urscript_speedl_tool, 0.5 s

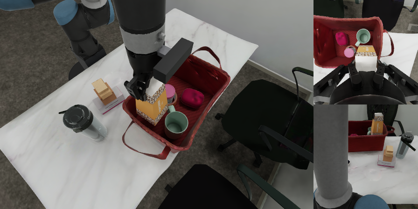R -21 333 220, 2 100 -2, -58 0 -81, 59. Camera 603, -1 89 45, 100 1 0

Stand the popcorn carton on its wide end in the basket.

speedl(in_tool([-0.014, -0.006, 0.073, 0.00, 0.00, 0.00]), a=5)
rq_move(78)
